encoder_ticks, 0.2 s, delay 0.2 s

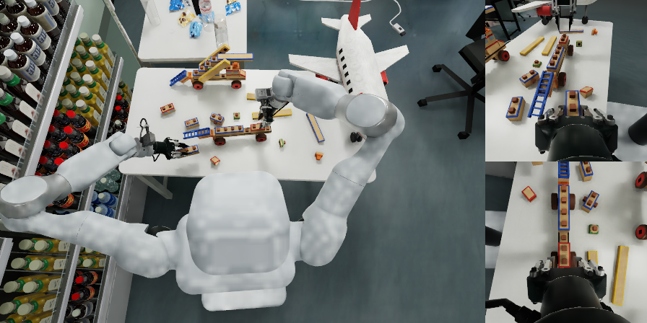R joints 60 61 -114 87 64 -19 -48, 513 -127 124, -1 25 -97, 100 3 0, 42. L joints -63 -25 128 -104 -62 -3 36, 421 188 89, 14 -69 -71, -98 -20 0, 31. Camera -27 -25 1216, 32 -1 -95, -6 -100 -1
2736,2742,755,3042,2773,1830,1501,42,1328,1762,3499,860,1348,2013,2457,31

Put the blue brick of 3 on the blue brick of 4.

2736,2742,755,3042,2773,1830,1501,41,1353,1681,3443,861,1289,2037,2444,0
